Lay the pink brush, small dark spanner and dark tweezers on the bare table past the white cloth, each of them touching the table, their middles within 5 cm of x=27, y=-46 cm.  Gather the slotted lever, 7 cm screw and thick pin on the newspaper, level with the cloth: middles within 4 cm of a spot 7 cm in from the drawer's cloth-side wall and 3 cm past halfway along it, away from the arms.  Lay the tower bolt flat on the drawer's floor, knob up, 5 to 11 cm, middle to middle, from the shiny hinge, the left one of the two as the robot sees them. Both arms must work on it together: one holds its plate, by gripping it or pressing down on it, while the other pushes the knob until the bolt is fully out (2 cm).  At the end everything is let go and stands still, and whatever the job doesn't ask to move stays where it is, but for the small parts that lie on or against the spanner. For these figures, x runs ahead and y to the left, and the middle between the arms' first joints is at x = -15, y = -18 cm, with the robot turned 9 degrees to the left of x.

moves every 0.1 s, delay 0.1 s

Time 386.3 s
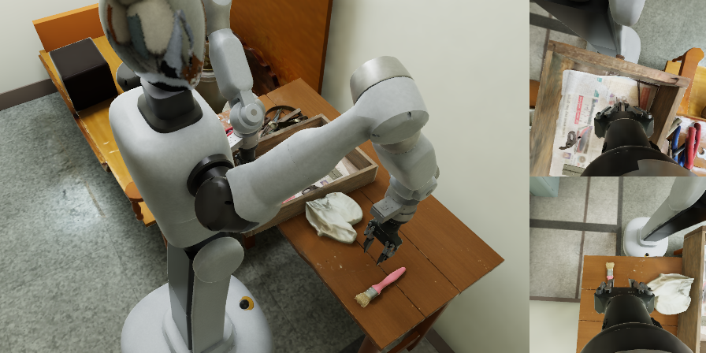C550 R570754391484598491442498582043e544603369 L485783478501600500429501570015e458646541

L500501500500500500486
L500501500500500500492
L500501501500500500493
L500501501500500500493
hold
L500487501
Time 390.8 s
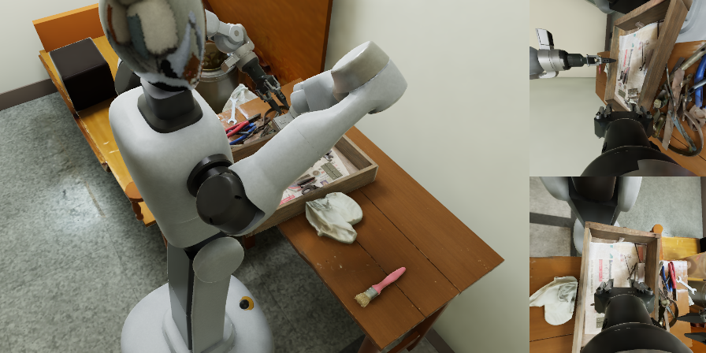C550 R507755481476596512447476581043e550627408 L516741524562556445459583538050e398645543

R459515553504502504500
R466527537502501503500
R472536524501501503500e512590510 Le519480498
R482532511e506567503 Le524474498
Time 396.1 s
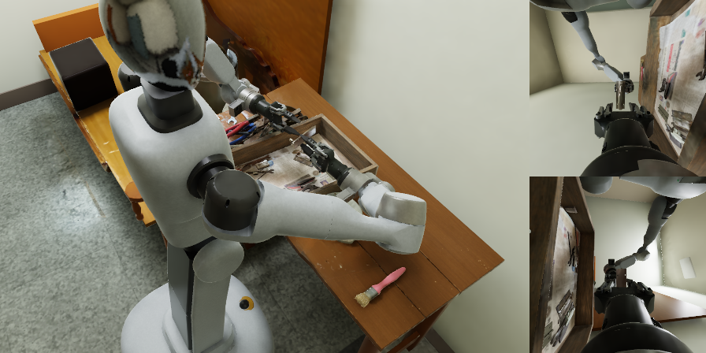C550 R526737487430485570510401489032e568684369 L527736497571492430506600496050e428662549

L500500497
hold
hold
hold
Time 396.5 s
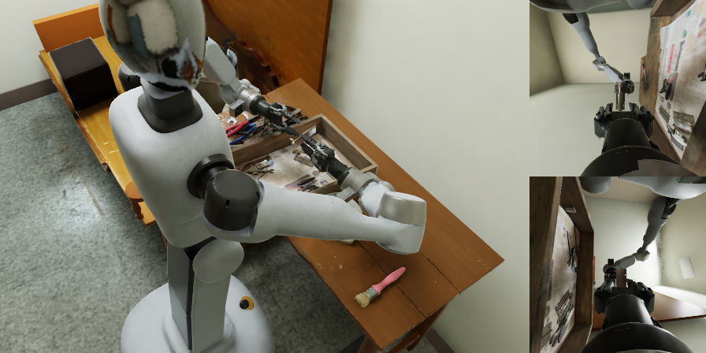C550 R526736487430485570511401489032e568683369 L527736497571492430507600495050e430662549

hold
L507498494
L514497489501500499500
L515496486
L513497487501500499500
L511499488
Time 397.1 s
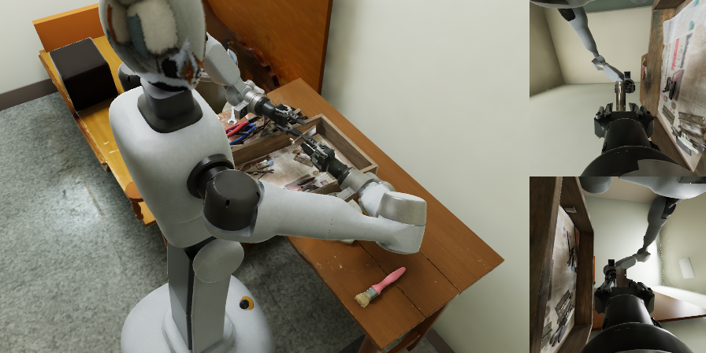C550 R526736487430485570511401489032e568683369 L532735493571492430508600497050e433662549

L510498488
L506499492500501500460
L502499496500500500460
L500500499500500500461
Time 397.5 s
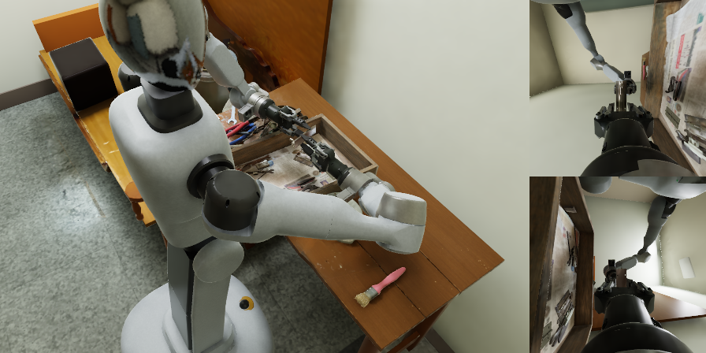C550 R526736487430485570511401489032e568683369 L535735490571492430508600497032e435662549

L500499499500500500469
L500499500500500500469
L500499500500500500469
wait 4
R500500500500500500517
R500500500500500500517
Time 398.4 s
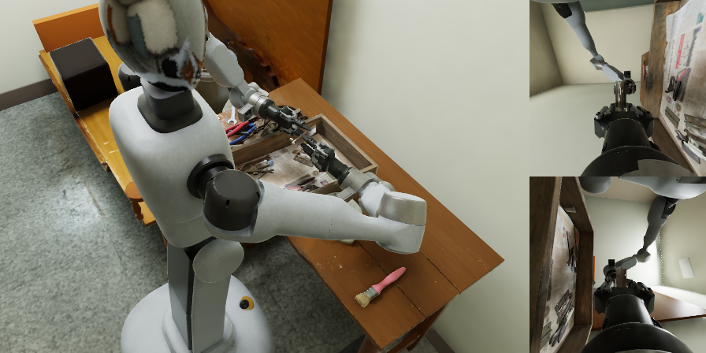C550 R526736487430485570511401489032e568683369 L535735490571492430508600497032e435662549

R500500500500500500516
R500501500500500500506
hold
hold
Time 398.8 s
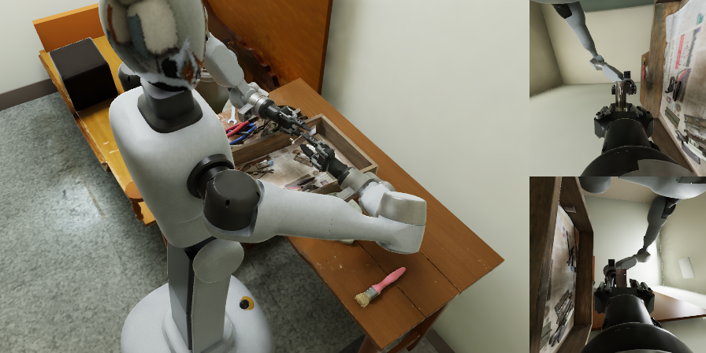C550 R526736487430485570511401489048e568683369 L535735490571492430508600497032e434662549

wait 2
R504501495
R508502491
R513503487e502487504 L498503501501497505490
R515504485e503483507 L496505502501494510490
R516509483496501497500 L491508501502491517490
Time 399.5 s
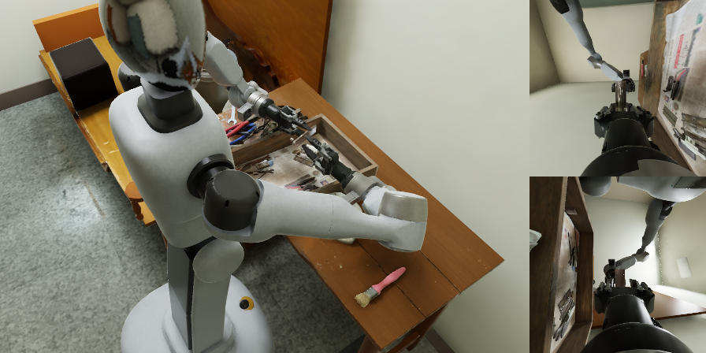C550 R530736483430484570511401488048e569680369 L535736491574499433501600499032e429658549

R517512482494502495500 L489511500503488523490
R512514484490504493460e503469492 L487510499503485528490
R504515488487505491460e503459495 L485511497503484531490
R496514490485504490462 L484510496504484531490
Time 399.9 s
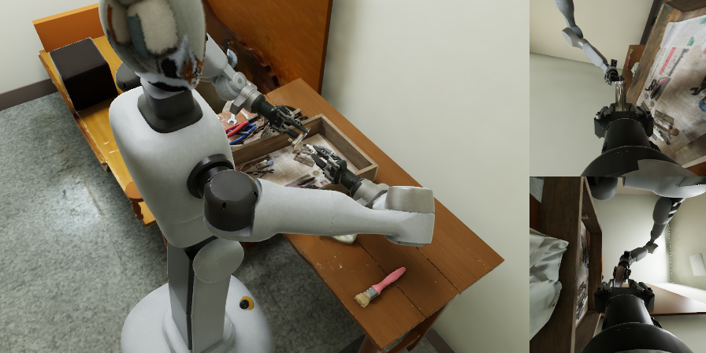C550 R536743477434501575501400501018e570670366 L531743495581535453461592501032e415647547

R494514493485504491482 L484511496504484531490
R492512495486504491500 L485511497504484532490
R491512496486505490500e497465498 L484513497505485532490e530465493
R491512495486505490500e496466501 L486513499506485532490e544468492
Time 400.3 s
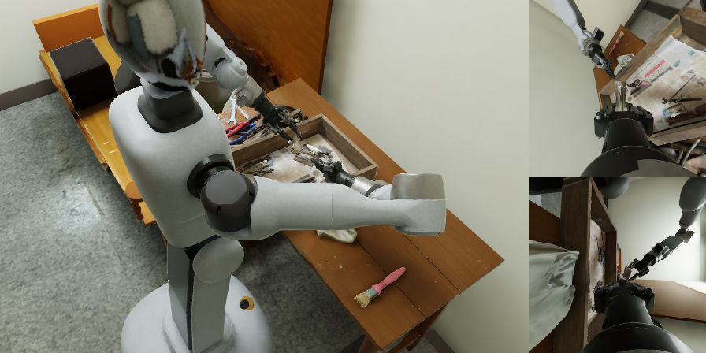C550 R535749476443526578487404523000e569657364 L525750497564573476424564489032e416634543

R489513495486504491500 L486514501506484532490
R490513496486504491500 L487515503506485532490
R489513496486504491500 L488518507506484532490
R489513496486504491500 L492530509506484530490
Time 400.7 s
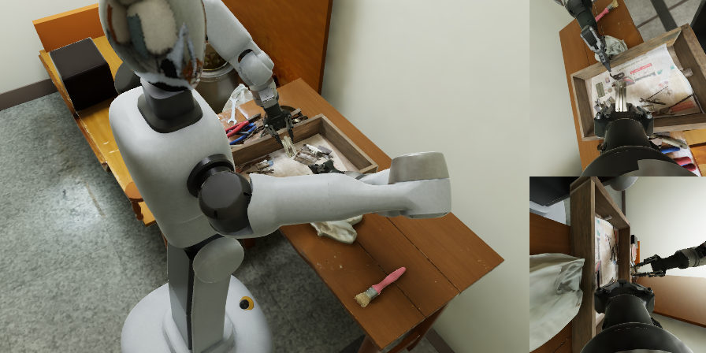C550 R533756475454550574477413544000e568645366 L518757497525597494407523471032e440625537

R489515496485504491500 L493542510506485528490
R488517499485504490500 L497548508504491516490e567514476
R487519501486504490500 L503548506502497505490e546517483
R486521505489503493500e498500528 L499537506
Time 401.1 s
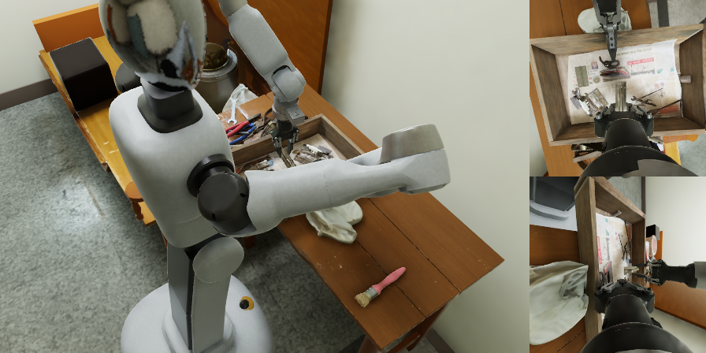C550 R531764474469570564470429564000e566639374 L517775499502600500409502459032e466627529

R486522509492502495500e500509527 L498526504
R489520511496501498500 L501513502e515499488
R491517511 L499507501e515492485
R496514509 L500502504502500500514
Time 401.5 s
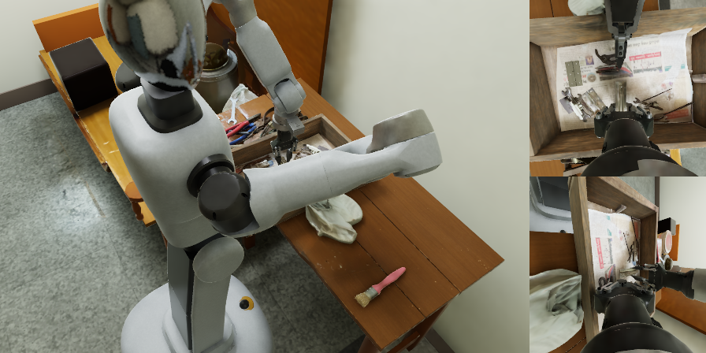C550 R526771478473576559468435569000e565641384 L516782499501600500409501459032e472630527

R495512508 L499502504501500500505
R497508507e503514502 L498501502
R498506505e503513498 L498502502e508493489
R500503502 L498502502501500501463e510493488
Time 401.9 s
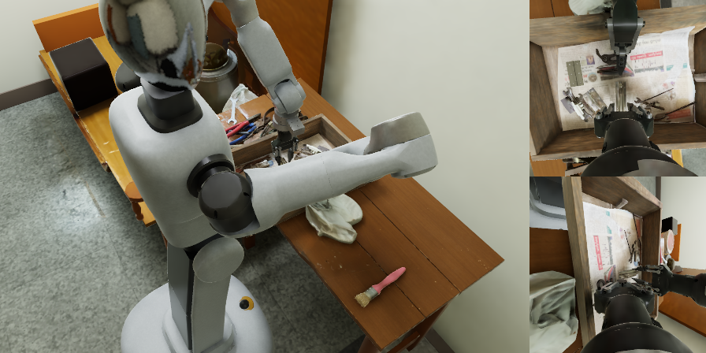C550 R525775481473576559468435569000e566645386 L517782499501600500409501459037e474629525

L499501503501500501463
L499501502500500500469
L499501501500500500469
L499501500500500500469
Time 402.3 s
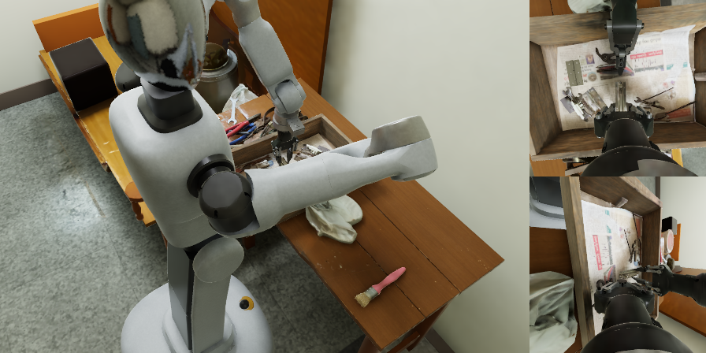C550 R525775481473576559468435569000e566646386 L517782500501600501409501459032e475628523

hold
hold
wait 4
R496504506
R492508513
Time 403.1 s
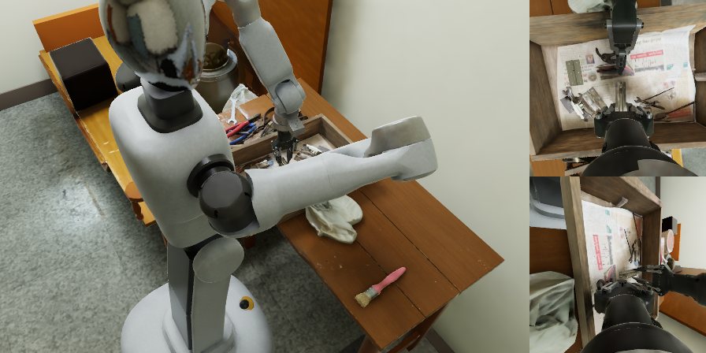C550 R525776482473576559468435569000e566647387 L517782500501600501409501459032e476628522

R490507514
R492503512e501513504
R494500511e502513500
R494499512
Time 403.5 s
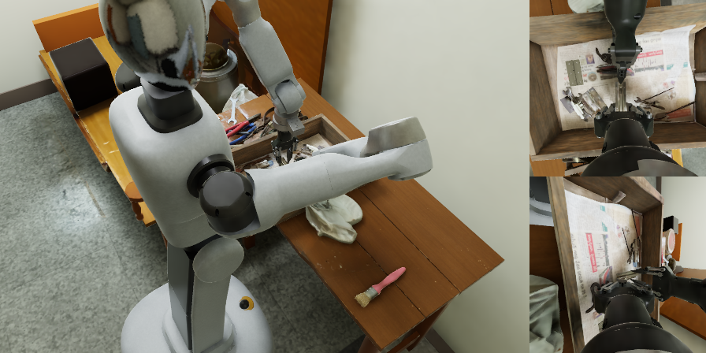C550 R522778487473576559468435569000e566651390 L517782500501600501409501459032e476628522

R495499512
R494499513
R494499512e501511502
R494499511e502513499
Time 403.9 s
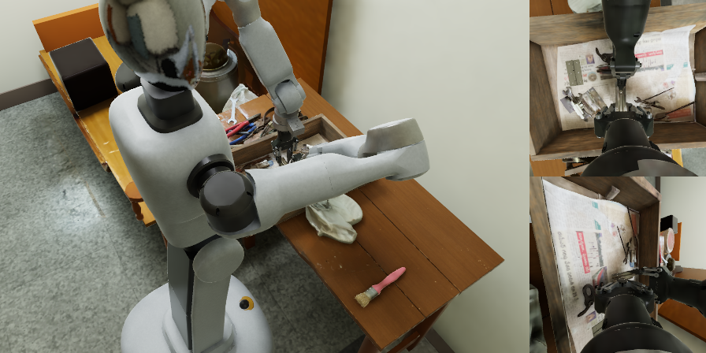C550 R520778491473576559467435569000e566654392 L517782500501600501409501459032e476628522

R496499507
R498499503
R499499502
R499499502
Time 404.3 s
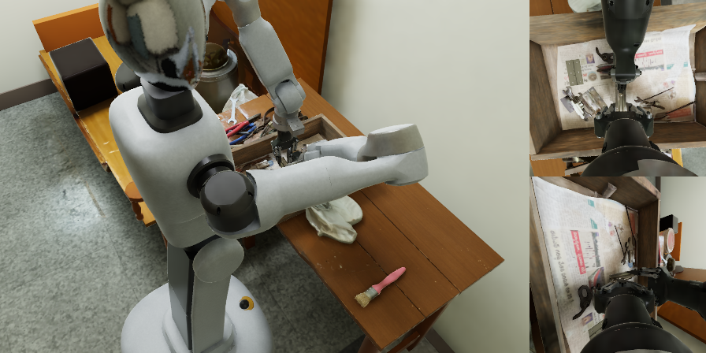C550 R519778493473576559468435569000e567654389 L516782501501600501409501459032e476628522

R499499502
R499499501
R499499501
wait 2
R504488490
R510477479
R514459471 L500500498500500500514
R513447469 L500500498500500500510
R517453457495502499540 L499485498500501500508
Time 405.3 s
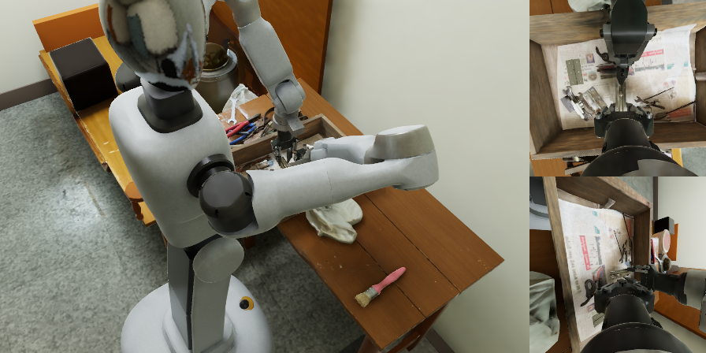C550 R523762484472576559468435569000e567645377 L517782501501600502409502459040e475626522

R523467444491505498540 L497470498500502500500e488474492
R526485433487507498533e490477441 L492471497500517500477e487471490
R526494431487507498513e488485443 L482482494500531500477
R525499431487508498500 L476492491500536501484
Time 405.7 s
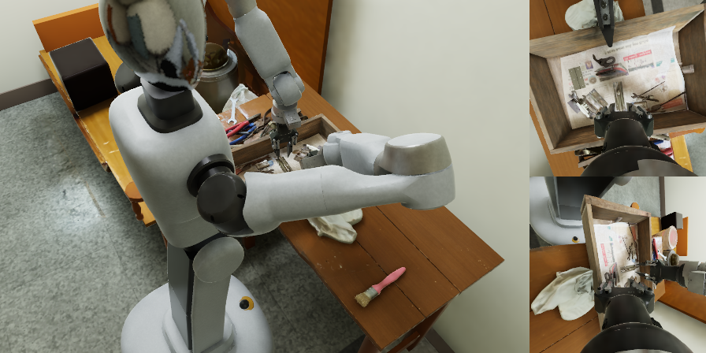C550 R534754460479584549473446580040e562633356 L513773499502600501402502482022e472619519

R526500431486508498500 L475497491500537501500
R526500431486507498500 L475500492500537501500e491496504
R527499432487508498500e480498450 L475500492500536501500e488498508
R526499432487508498500e478502450 L476500489499536501500
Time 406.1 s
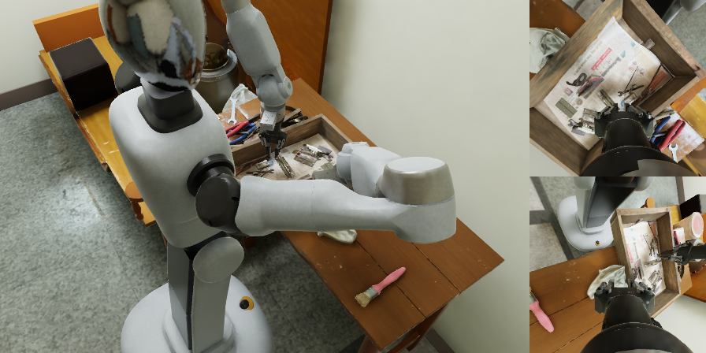C550 R545753433487593534480464591040e555629338 L504773496502600501407501537019e470614517

R526499432487508498500 L476499490499537501500
R526499432487508498500 L476499491500536501500e492495502
R526499432487508498500 L476499492500536500500e489498507
R526499433487508498500 L476499490499536500500
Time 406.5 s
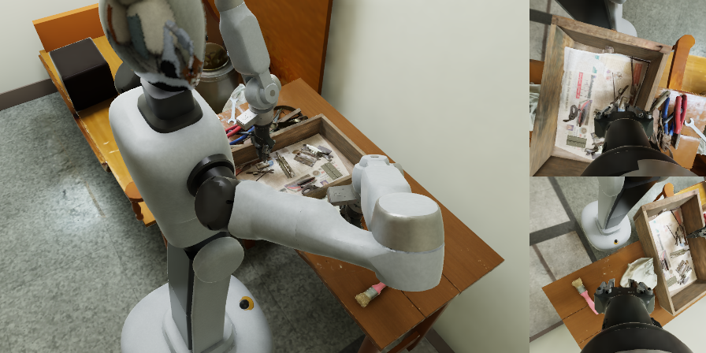C550 R555753406492598517489482598040e546630321 L494772493502600501441501581019e468612517

R528499433487508498500e477514465 L476499490499537501500
R528499432487508498500e478518466 L477502491500534501500e496500504
R527499434488509498500 L479504493500531501500e495505509
R524499440489508498500 L486512494499518501500
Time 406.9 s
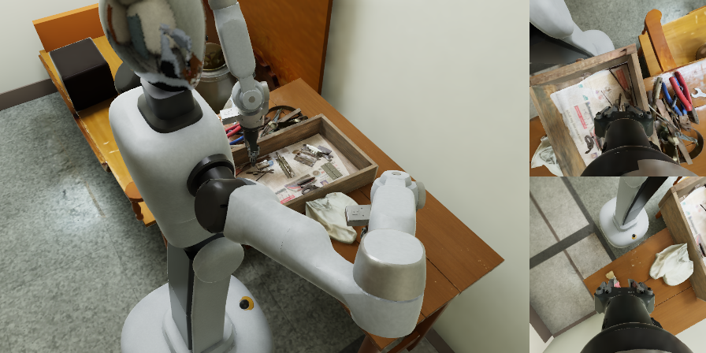C550 R567752379496600499500501600040e538634309 L485773491502600500489500599019e467612518

R521499446489507498500 L493518497499506500500
R514500461492505499500 L499512500
R508500475495503500500 L501504500e498507508
R505500480496502500500 L503500500e495504507
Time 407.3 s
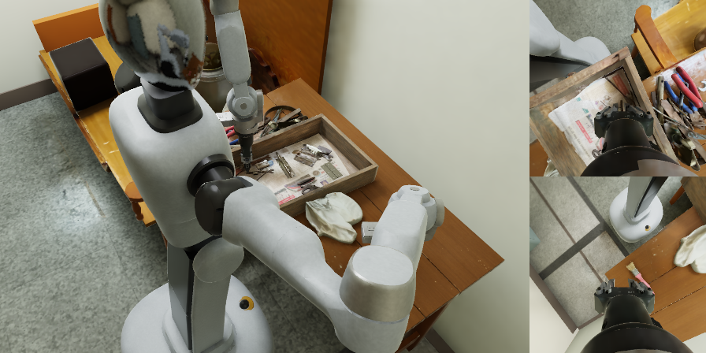C550 R573752363498599489507511599040e534635305 L483778490501600499494501600019e469616520

R506500480496502500500 L502500500
R503501487497502500500 L502499501
R500501494e500495502 L502499501
R498501496e500495502 L502499501
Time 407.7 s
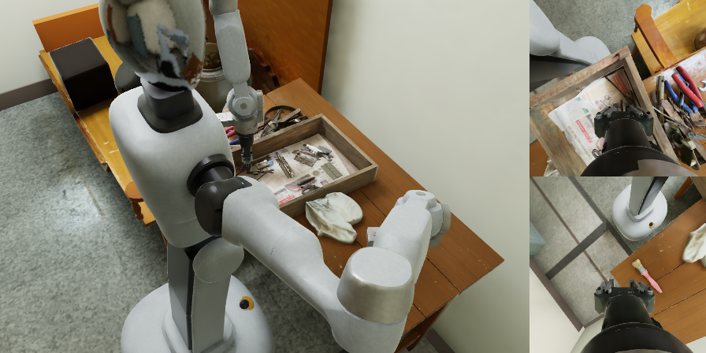C550 R575751359499599486509514599040e533635305 L483778490501600499494501600019e468617521

R497501496
R497501497
R498501498
R498501498
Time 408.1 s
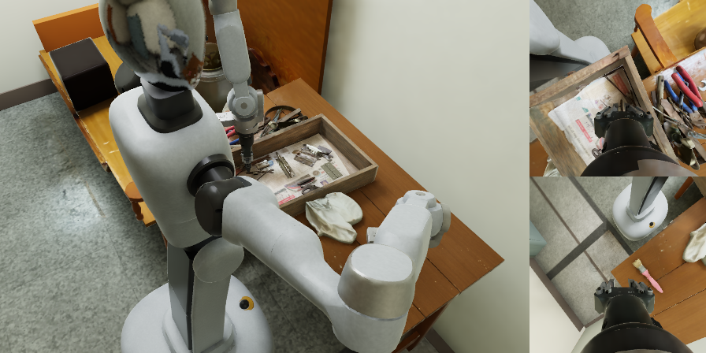C550 R575752359499599486509514599040e533634305 L483778490501600499494501600019e467617521

R498501498
hold
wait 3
L499504501
L499508501500499501500
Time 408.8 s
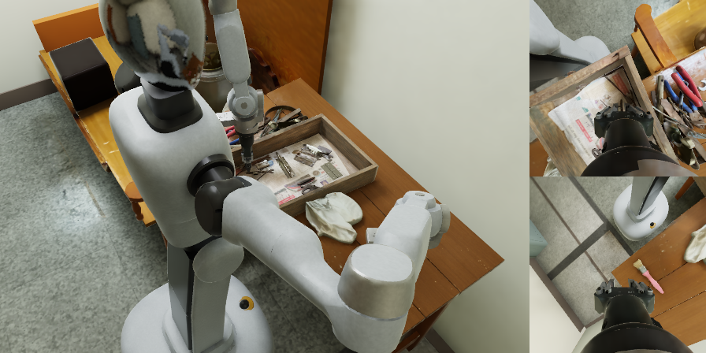C550 R575752358498599485509515598040e533634305 L484778490502600499494501600019e468618522

L498511501
L500512501
L500509500
L500506500e500508506
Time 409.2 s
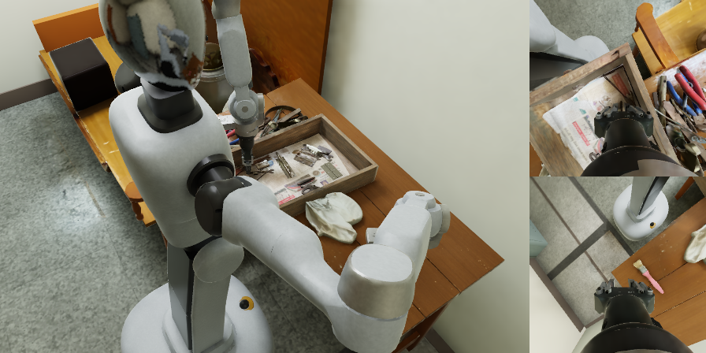C550 R575752358498599485509515598040e533634305 L483782490500600499493501600019e470621523

L500503500501500500482e498506506
L499502499500499500482
L499501498499500500490
L499501499499500500493
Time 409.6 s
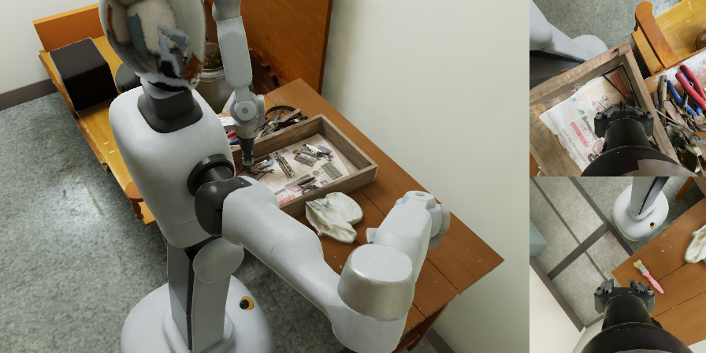C550 R575752358498599485509515598040e533634305 L484783491501600499493501600008e469623524

L499501499500500500493
L498501499500500500493
L498501499
hold
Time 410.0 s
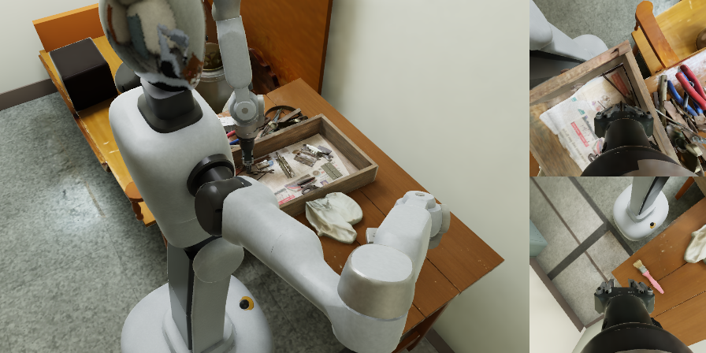C550 R575752358498599485509515598040e533634305 L484783491501600499493501600008e469622524

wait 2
L499494499
L499487499
L499488498495496499493
L499493497491493498493
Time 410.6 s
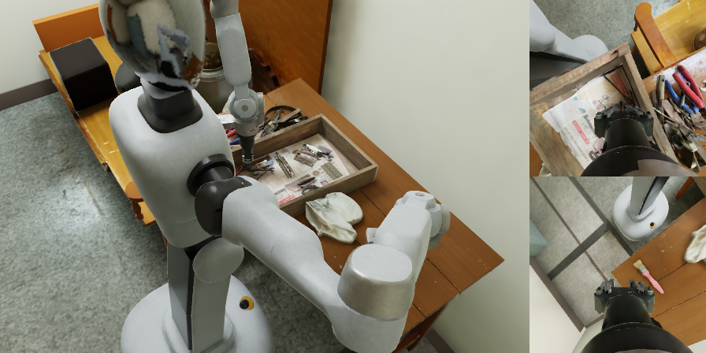C550 R575752358498599485509515598040e533634305 L484779490502600497491504600008e464620526

L499495499487489497493
L501495498483487496493
L501496500481485496493
L502496500482485495493
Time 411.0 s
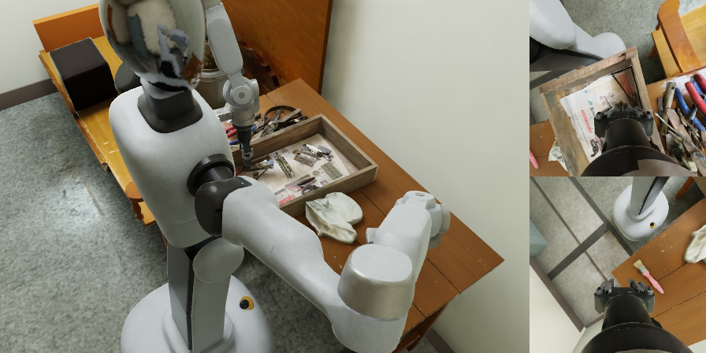C550 R575752358498599485509515598040e533634305 L484777488509596474475528593008e449621534

L502495501487489496493e460512517
L501495500491492498493e471508510
L504482496495496499493
L503471493
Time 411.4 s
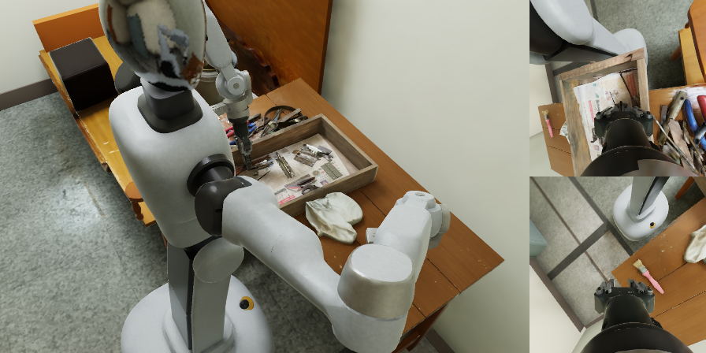C550 R575752358498599485509515598040e533634305 L485773488516591462465541584008e435622537

L510458482
L512452474499500499493
L526463461496499497493e500487491
L535478452494498497493e519503500
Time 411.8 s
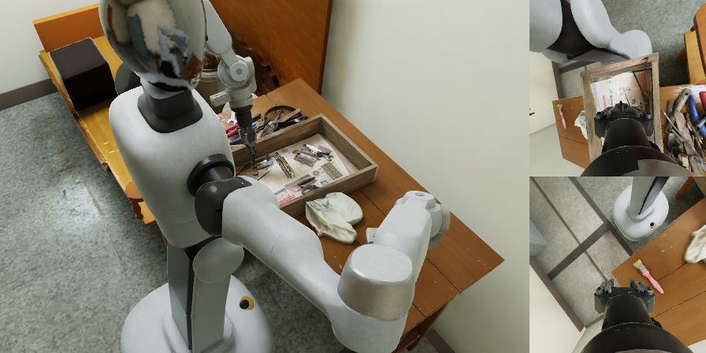C550 R575752358498599485509515598040e533634305 L492757478519590460464545582008e434615533

L540491448493498497493
L542497449493498497493
L543501450493498497493
L545500450494497496493e546523499
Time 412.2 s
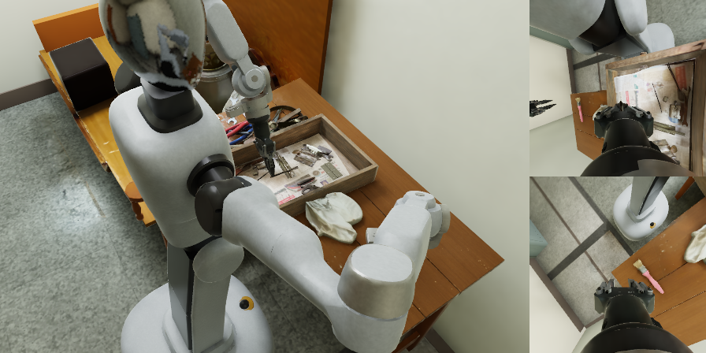C550 R575752358498599485509515598040e533634305 L509754457525584452463554575008e448619532

L545500449493497496493e544526497
L544500448493497496493
L546499449493497495493
L545499449493497495493
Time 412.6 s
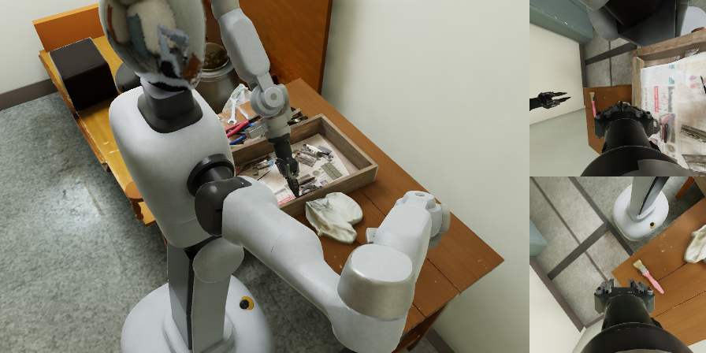C550 R575752358498599485509515598040e533634305 L527754436532577445462563568008e467629529

L545500450493497496493
L546499449493497496493e537536486
L547501449493496495493e535542486
L546504450493496495493
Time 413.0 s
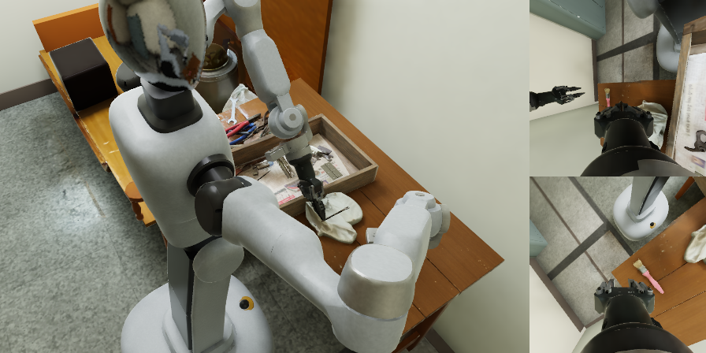C550 R575752358498599485509515598040e533634305 L545754415540570440463572559008e483642522

L542515451495497496493
L541524454496497497493
L534538459497498499493e527557472
L531546465e521560472
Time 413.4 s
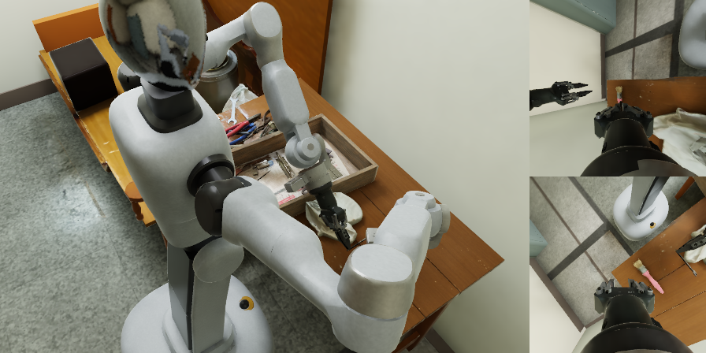C550 R575752358498599485509515598040e533634305 L560763395544564437465577554008e496659511

L525545474
L520538478
L514527487
L509518492
